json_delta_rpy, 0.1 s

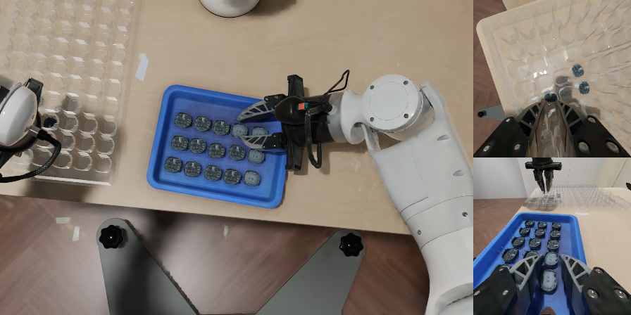R 499 -6 26, -1 82 -58, 100 1 0, 32. L 467 341 28, 6 16 -99, 93 -36 0, 13. Camera 296 19 869, 18 -1 -98, 5 -100 2

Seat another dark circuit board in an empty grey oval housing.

{"right": {"position": {"x": -0.2, "y": 0.0, "z": -2.8}, "grip": 0.37}, "left": {"grip": 0.04}}
